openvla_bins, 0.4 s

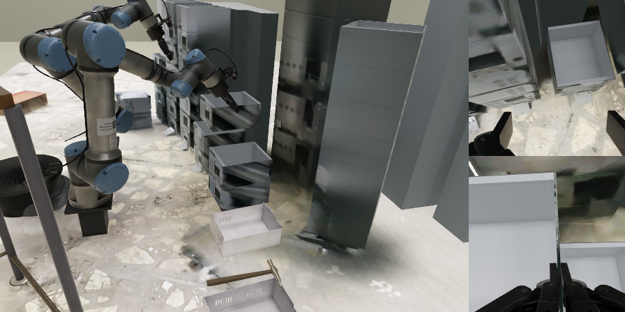R 10 -207 1511, 56 59 59, 35 48 -81, 5. L -314 -487 1693, 44 74 51, 23 46 -86, 88. Camera 910, 3 -89 -45

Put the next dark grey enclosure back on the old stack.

101 100 201 128 128 128 0 128 128 128 128 128 128 255
